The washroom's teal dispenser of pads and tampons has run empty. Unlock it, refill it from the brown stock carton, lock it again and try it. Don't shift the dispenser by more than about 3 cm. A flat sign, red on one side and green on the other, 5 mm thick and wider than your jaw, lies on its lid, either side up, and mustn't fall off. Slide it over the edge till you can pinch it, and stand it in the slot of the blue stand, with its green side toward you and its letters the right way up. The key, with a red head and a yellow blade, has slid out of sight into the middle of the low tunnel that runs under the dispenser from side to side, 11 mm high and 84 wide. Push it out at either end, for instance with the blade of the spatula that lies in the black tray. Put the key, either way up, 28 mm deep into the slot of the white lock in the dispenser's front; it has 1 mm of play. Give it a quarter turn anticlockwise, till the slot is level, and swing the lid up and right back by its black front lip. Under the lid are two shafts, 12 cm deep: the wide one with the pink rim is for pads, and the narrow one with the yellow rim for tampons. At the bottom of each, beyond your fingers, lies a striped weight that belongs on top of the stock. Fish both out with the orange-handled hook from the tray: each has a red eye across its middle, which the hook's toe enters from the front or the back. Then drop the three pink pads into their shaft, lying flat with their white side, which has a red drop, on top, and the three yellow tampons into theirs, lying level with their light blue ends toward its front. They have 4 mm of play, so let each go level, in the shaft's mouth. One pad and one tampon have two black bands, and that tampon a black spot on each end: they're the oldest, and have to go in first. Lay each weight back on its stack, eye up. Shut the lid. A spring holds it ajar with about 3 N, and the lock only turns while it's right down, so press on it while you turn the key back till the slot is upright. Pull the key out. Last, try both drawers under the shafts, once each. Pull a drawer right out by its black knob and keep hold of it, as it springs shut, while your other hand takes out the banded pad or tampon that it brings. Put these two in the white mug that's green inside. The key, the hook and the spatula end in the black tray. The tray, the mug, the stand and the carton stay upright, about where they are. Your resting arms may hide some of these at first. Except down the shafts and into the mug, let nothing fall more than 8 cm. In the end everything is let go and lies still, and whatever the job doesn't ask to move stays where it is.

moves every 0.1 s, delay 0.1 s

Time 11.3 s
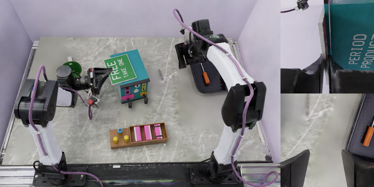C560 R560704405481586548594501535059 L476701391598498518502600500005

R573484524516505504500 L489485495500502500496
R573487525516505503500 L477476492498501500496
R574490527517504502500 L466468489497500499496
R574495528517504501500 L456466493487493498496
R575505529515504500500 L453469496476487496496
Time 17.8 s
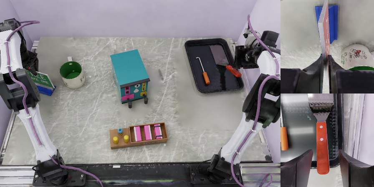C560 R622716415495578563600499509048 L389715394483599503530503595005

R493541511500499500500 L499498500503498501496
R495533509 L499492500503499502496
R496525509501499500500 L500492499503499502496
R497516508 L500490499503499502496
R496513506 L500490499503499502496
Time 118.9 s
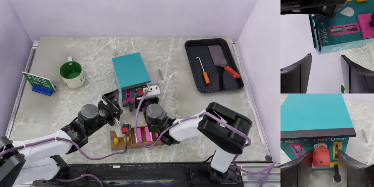C560 R508709374474506596597502526045 L485703362567525570488597477050

R519507471495498491500 L502488505502498496500
R531510472491498484500 L501490504502498497500
R552510488483499476500 L501492504501498497500
R564515499477499470500 L501492504501498497500
R577529512468500466500 L501492503501499497500
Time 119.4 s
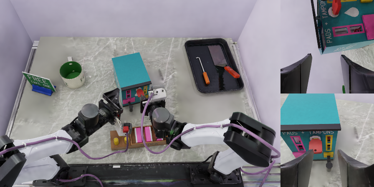C560 R516703367475512596597496525045 L485702363567523571490597478050

R578538519462499466500 L501494502
R572546521457497471500 L500497501
R569550521454497476500
R565553522453497484500
R560555525452498490500
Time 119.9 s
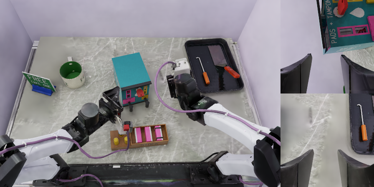C560 R550704382498548588595475516045 L485700364567520572492598479050

R556556527454499498500
R553554529456500504500
R548553531459501510500
R545551532461503514500
R540550531465504516500
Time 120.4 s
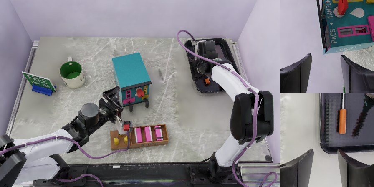C560 R578717402509582557597479515045 L485700364567520572492598479050

R536549528468505517500
R523542515475504515500
R512534505480502512500
R498524490485500509500
R491516488489498508500
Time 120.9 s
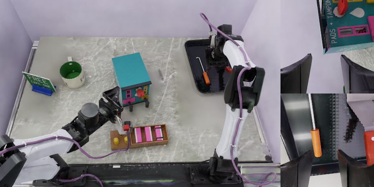C560 R596728417505594535599492507045 L485700364567520572492598479050

R488515487492497507500
R489515489493498507500
R490515492494498506500
R490515492494498506500
R491514493495498505500
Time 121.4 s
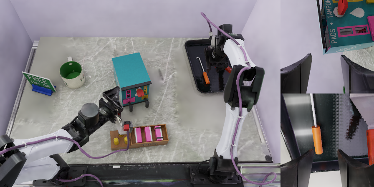C560 R595729416502595531600495508045 L485700364567520572492598479050

R494512495496499504500
R497506498498499502500
R498502499
hold
hold
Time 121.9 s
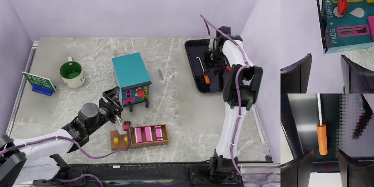C560 R593732414498596527600500510045 L485700364567520572492598479050

hold
R499503503 L502499501
R496507505502499499500 L505498503501499500500
R495515505 L511498507
R493522505502498499500 L516499511
R494527502 L519500512
R496528501 L518499511501500499500
R498522500500499499500 L513497508
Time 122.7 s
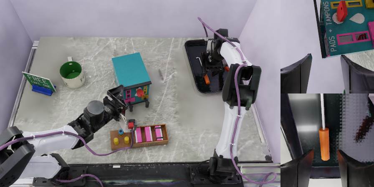C560 R591737414497596527599500511045 L490701367566522571491597478050

R499516501 L509496505
R499510502 L505496503
R499508501 L503497501
R499507501 L502498501
R499507500 L502498501
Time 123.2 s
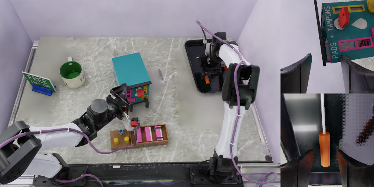C560 R591740414497596527599500512045 L492701368567521571491597479050

R499507500 L502498501
R499507499 L502499501
R499505500
R499503501
hold
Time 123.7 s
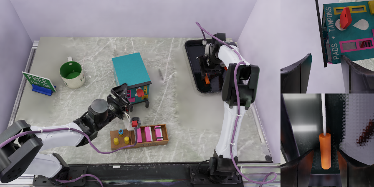C560 R591742414497596527599500512045 L493700368567520572492598480050

hold
hold
hold
hold
L500498501497500498480
L501496503494501496480
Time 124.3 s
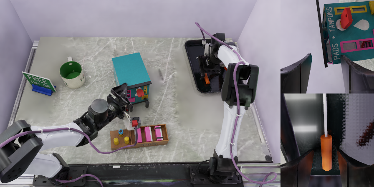C560 R590742414497596527599500512045 L493700368567520572493598480048

R501500499500500500460 L500488508491500492484
R501499499500500500460 L499483512488500489500
R501499499500500500467 L496479516486500486500
R501499499500500500484 L495477517484499484500
R501500499500500500484 L495471519483499481500
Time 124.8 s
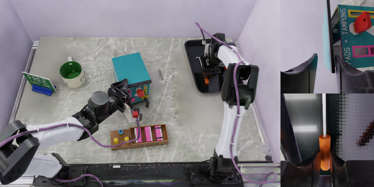C560 R590742414497596527599500512016 L493695373568519571505595470030

R501500499500500500484 L494468518480499479500
R501495499499500500490 L493464519478499476500
R500491498 L491463518476499474500
R500477497 L491465519475499473500
R500464495 L490469521474499473500
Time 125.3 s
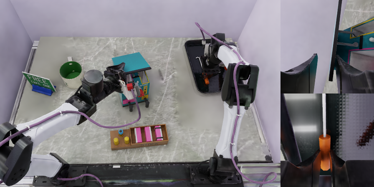C560 R590742414497596527599500513016 L491680383569514571532582453029

R501449489499502500490 L490475524473500473500
R501437485502503499490 L491480527472501473500
R500435477504513499490 L491487529472502473500
R500435472506523498490 L491490530471502473500
R497452465505537498490 L491493532472503473500
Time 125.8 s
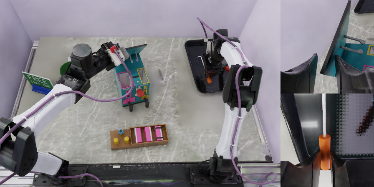C560 R590731409498597524600500509016 L486667396570508571558552437029

R494472461503548499490 L491496533471503473500
R490487459501555500490 L490500534472503474500
R489493462502559500490 L489502533472503474500
R491490467505561499490 L489506530475503476500
R492487470507562498490 L489508527477502478500
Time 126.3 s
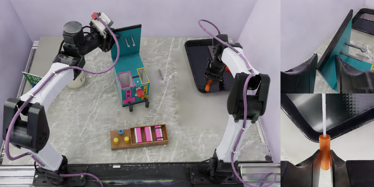C560 R587726392511598518591498459016 L481663413571505570570511429029

R492485470507563498490 L491509522481502482500
R492486468506563498490 L492507518485502485500
R492489464504562498490 L493504511490502490500
R492492461503561498490 L494501506494501494500
R494501470503551498490 L496500501497501497500
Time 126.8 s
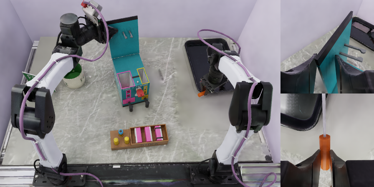C560 R581726380521597510545499410016 L478667422571505570570483430029

R497510478504542498490 L497499499
R501523489504527497490 L493500495499503500511
R503534496504517497490 L489501491500504500511
R504532501504509496490 L473502483499503501509
R505530503503506496490 L459503475
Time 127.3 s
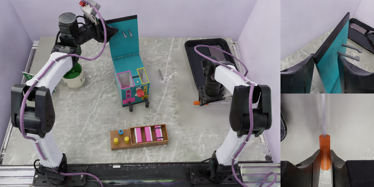C560 R579735371523597500508499400016 L477666422572504569568480430040

R505522502501504496490 L447510461495496502500
R505515500500503496490 L443511450494491503500
R505507500500502496490 L449518436490487506500
R505503499500502496490 L453527429486485508500
R504502498499502497490 L456539425482483511500
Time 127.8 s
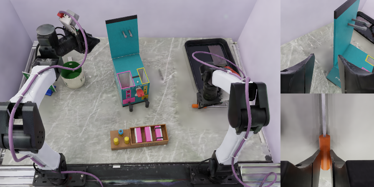C560 R579742372523597501505500400016 L459670408564510576575476439040

R504502497498502497490 L455549424480481513500
R504502496498502497490 L458558421477479516500
R504501496498502497490 L460563419476478518500
R503501497498501497490 L463564416475477521500
R502500497 L464566414475476523500
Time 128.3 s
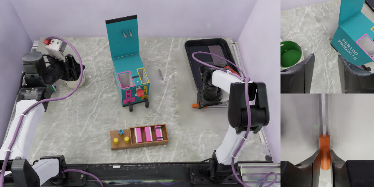C560 R580742372524597501504500400016 L445679380542530586590478463040

R502500497 L469567413475476525500
R501499498 L474568413475476526500
R501498499 L485560425478484522500
R501498499 L492552438481490517500
L491540460485494512500
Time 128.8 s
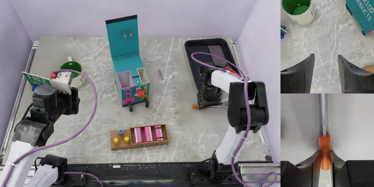C560 R580743371526597500504499400016 L443692351518550585598495482040

R500498501 L490533476487495508500
R500498502 L488526486490496506500
R500498503 L490521490492497505500
R500498503 L492519491493498504500
R500498503 L492518492494498504500
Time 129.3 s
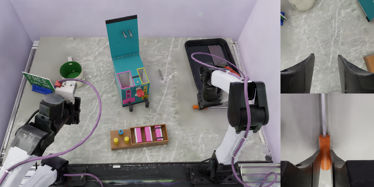C560 R580743371526596499504498400016 L443696345513556582599499485040

R500498503 L493518492494498504500
R500499502 L493518493494499504500
L494515493495499503500
L496509495497500502500
L498504498
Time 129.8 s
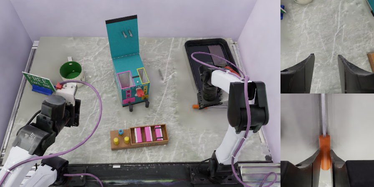C560 R580743371526596500504499400016 L442700344511560579599500486040

hold
hold
hold
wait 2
R500499500500500500530
R500499500500500500530
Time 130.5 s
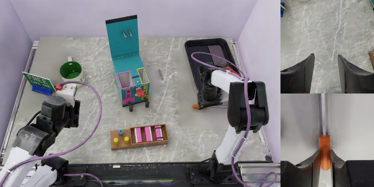C560 R580743371526596500504499400017 L441701343510561579599501487040

R500494499500500500528
R500489498
R500479498498493501500
R500470498496485502500
R499470499492465503500
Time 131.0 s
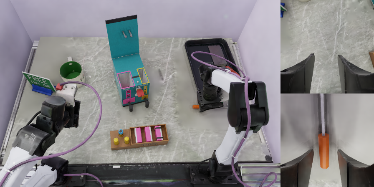C560 R580741371526596499506497400045 L441701343510561579599501486040

R498476498488448504500
R496487494484433505500
R495494492481424505500
R495501492479420505500
R495505493478417505500
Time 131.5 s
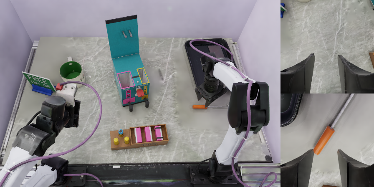C560 R581732372525597503563487423045 L441701343510561579599501486040

R493505495479416505500
R494503497481415506500
R494502499482415506500
R494502501483415506500
R493503503484415506500
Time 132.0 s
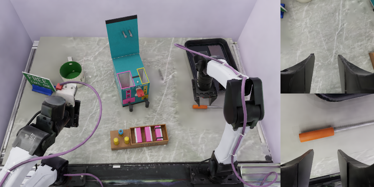C560 R581733371520598503597480512045 L441701343510560579599501486040

R492504503485415506500
R492505502486415506500
R492506500486415506500
R491504499489424507500
R490500502493433508500
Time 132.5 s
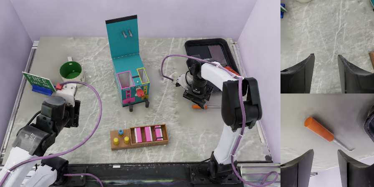C560 R581734372516599500544493589045 L441701343510560579599501486040

R490499502496453508500
R490500501498470507500
R490502501499483506500
R490504499499491506500
R490503498500495506500
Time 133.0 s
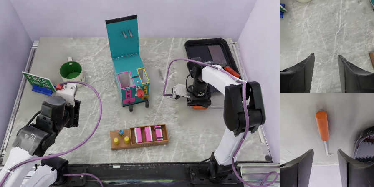C560 R581733373514599501499499600045 L441701343510560579599501486040

R490503497500497506500
R491502497500498505500
R494501499501499503500
R496500500
hold
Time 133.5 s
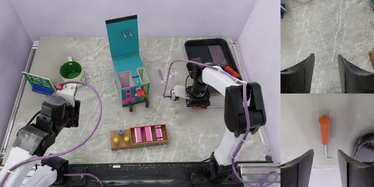C560 R578733372509600501495499600045 L441701343510560579599501486040

hold
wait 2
R501505501501502500500
R500509503
R500517502
R500522501
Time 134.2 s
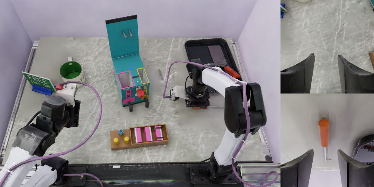C560 R578734372508600502495498600045 L441701343510560579599501486040

R501526499
R501527498
R501524499498502499500
R501520498497502499500
R501515498497502499500
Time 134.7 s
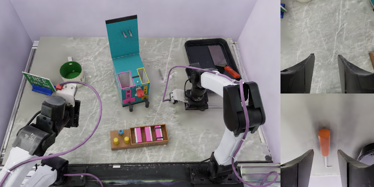C560 R578740372508600504495497600045 L441701343510560579599501486040

R501512498497502499500
R501510497497502499500
R501510497497502499500
R501510496497502499500
R501510496497502499500
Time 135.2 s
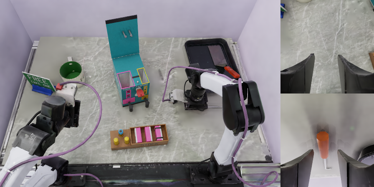C560 R578741372508600504496496600045 L441701343510560579599501486040

R501509496497501499500
R501505497
hold
hold
hold
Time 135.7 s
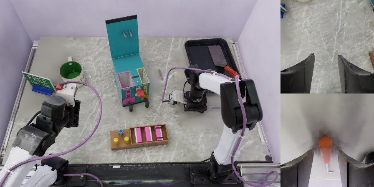C560 R578744371509600501497499600045 L441701343510560579599501486040

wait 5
R501499500500500500460
R500499500500500500460
R500499500500500500467
R501499500500500500484
R500499500500500500484
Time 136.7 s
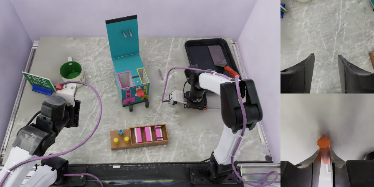C560 R578744371509600501497499600016 L441701343510560579599501486040

R500499500500500500484
R501493499
R501487498499500500490
R501470497
R500452498
R492433500501501505490
R484423500502501510490
R470419492501502520490
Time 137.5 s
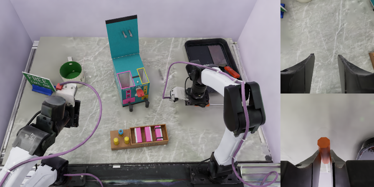C560 R577733372508600501497500600016 L441701343510560579599501486040

R459419483499503527490
R448417479497503534490
R442415478497503537490
R437415481496502541490
R435416481496501543490
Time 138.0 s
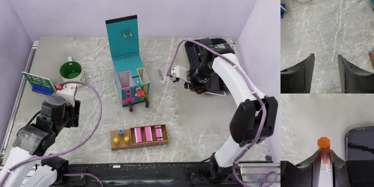C560 R564703371477597505500495600016 L441701343510560579599501486040

R430416483495498547490
R427417486494496549490
R422420493492492552490
R419425500491489554490
R416432510491485555490
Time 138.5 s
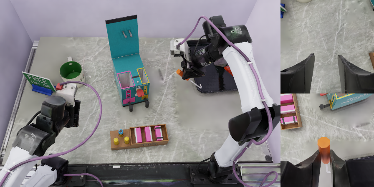C560 R541673370432573504500494600016 L441701343510560579599501486040

R416435516492481556490
R417445528498480552490
R419454536503480547490
R426473527504486534490
R431486517504491522490
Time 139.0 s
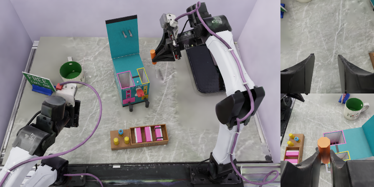C560 R512661380405529486485499599016 L441701343510560579599501486040

R442497502501493513490
R451493495501495509490
R469487495502497507490
R483487497502498506490
R494486501503500505490
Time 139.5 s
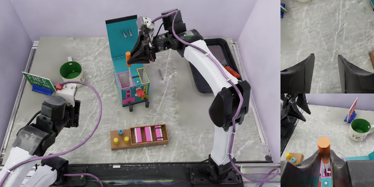C560 R492665379404518476477504597016 L441701343510560579599501486040

R498487502504500504490
R499487501505500504490
R500486500505500504490
R500486500505499504490
R500486500505499503490
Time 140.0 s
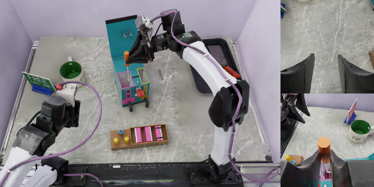C560 R491666379404516477477505597016 L441701343510561579599501486040

R501485499505499503490
R501485499505499503490
R501486499505499503490
R501487499504499503490
R501489498503499502490
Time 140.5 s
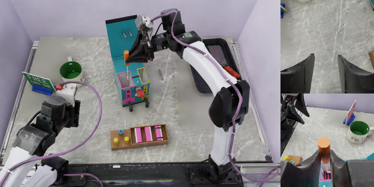C560 R491664380404516477477503597016 L441701343510561579599501486040

R501494498
hold
R500503500
R500504500
R500504500
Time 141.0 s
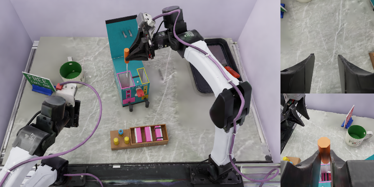C560 R491661379404514477477499597016 L441701343510561579599501486040

R500505500
R500505500
R500504500
R500504500
R500504501
R500504501
R500503501
R500503501
R500503501
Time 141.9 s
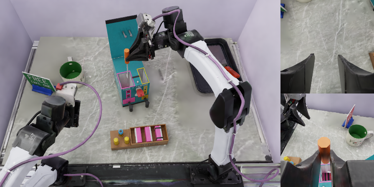C560 R491661379404515477476500597016 L441701343510561579599501486040

R498504502501501500490
R497505504502501501490
R495510504
R495516504502502501490
R495522501
R496525499
R497524496504501502490
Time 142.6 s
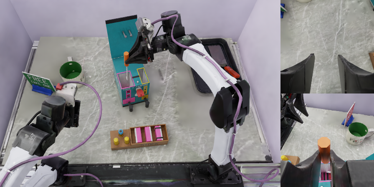C560 R490668380404515477477501597016 L441701343510561579599501486040

R498522494506501503490
R498524492507501503490
R498526492507502503490
R498528494506502503490
R498530496505502502490
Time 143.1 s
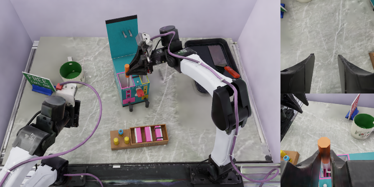C560 R491683377404514476476502597016 L441701343510561579599501486040

R497525500504502502490
R497522501504502501490
R497518502502502500490
R497518501
R497515501
